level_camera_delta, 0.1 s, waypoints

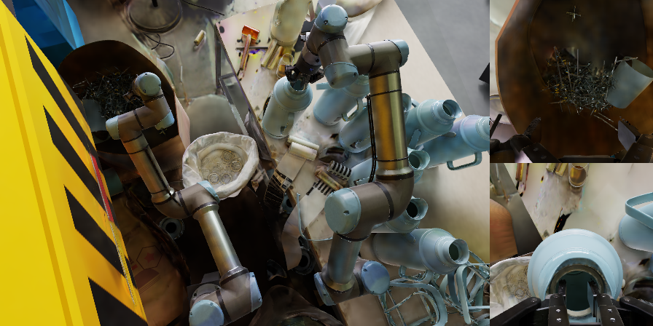R 266 854 523, 0 100 1, 100 0 -6, 27. L -374 1089 608, -41 82 40, -70 0 -72, 87. Camera 1782, 8 96 25, 100 -9 0

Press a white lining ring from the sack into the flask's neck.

R500510500499500499516 L500501500500499500500
